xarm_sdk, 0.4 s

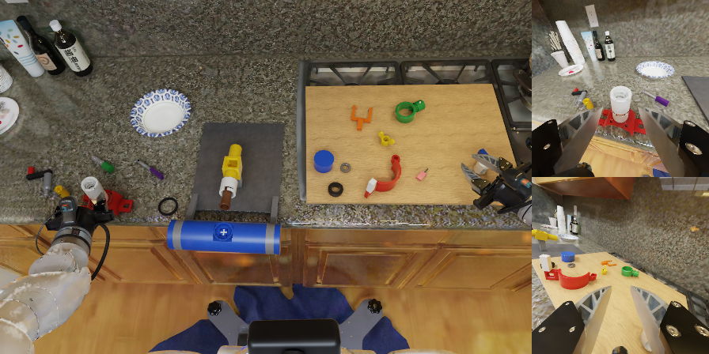R 485 -430 175, 83 50 -26, 56 -79 26, 28. L 446 507 139, 86 21 -47, 19 -98 -10, 58. Camera -12 0 1031, 49 6 -87, 0 -100 -7
right.set_servo_cartesian([485.0, -430.0, 174.6, 134.7, -68.4, 78.4])
right.set_gripper_position(277)
left.set_servo_cartesian([446.1, 506.9, 139.2, -167.7, -61.2, 0.1])
left.set_gripper_position(582)

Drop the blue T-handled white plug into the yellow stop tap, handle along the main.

right.set_servo_cartesian([490.2, -485.2, 147.6, 156.2, -73.7, 51.4])
right.set_gripper_position(278)
left.set_servo_cartesian([446.1, 507.0, 139.1, -167.8, -61.2, 0.2])
left.set_gripper_position(587)
